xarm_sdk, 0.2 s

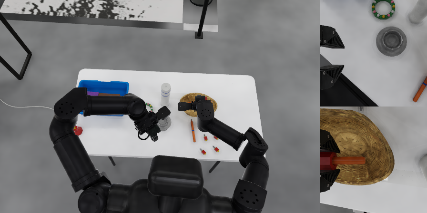R 621 -165 87, 50 -10 -86, 86 16 48, 32. L 346 102 189, 10 2 -100, -74 -67 -9, 33. Camera -26 35 1298, 44 3 -90, 9 -100 1
right.set_servo_cartesian([620.8, -164.7, 86.9, 150.8, 9.6, 95.0])
right.set_gripper_position(254)
left.set_servo_cartesian([346.0, 101.8, 189.3, -175.0, -2.7, -48.0])
left.set_gripper_position(261)

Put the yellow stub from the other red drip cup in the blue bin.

right.set_servo_cartesian([623.5, -166.2, 82.3, 150.7, 9.6, 94.8])
right.set_gripper_position(144)
left.set_servo_cartesian([346.0, 101.9, 189.2, -175.0, -2.7, -48.0])
left.set_gripper_position(271)
